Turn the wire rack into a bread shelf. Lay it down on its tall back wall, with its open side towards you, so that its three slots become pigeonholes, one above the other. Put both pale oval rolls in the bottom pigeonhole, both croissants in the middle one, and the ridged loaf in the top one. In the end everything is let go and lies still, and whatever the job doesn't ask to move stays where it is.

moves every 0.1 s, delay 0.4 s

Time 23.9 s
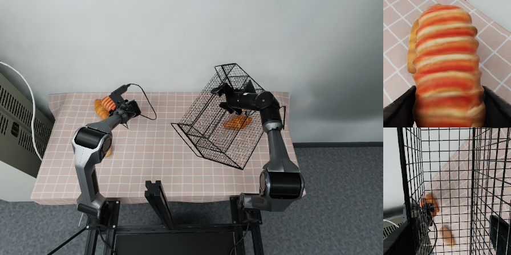C560 R529680387439557555550582471067 L415732407451572548571501571056

R471507529504520514490 L483486493501504500490
R476507526503518512490 L489489495501503500490
R476507525504520512490 L494493497
R474507525506521512490 L498496498
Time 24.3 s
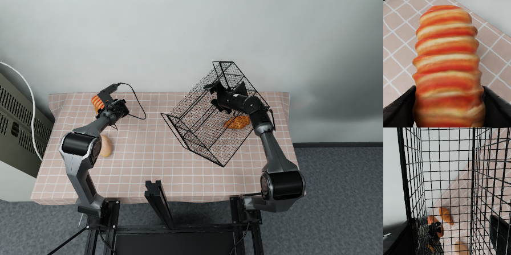C560 R521680392442549565541587471067 L406726404452572550574502568056

R480504521506519510490 L501497499
R480503522508519510490 L501497499
R476503523509520510490 L501496499
R484499520508518509490 L501497499
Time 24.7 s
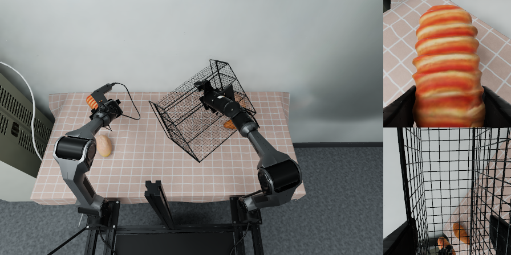C560 R511685400451541577529591470067 L402723402453572551575502566056

R481496520509519509490 L501497499
R477495521511520509490
R485492519511518508490
R483497517512518507490
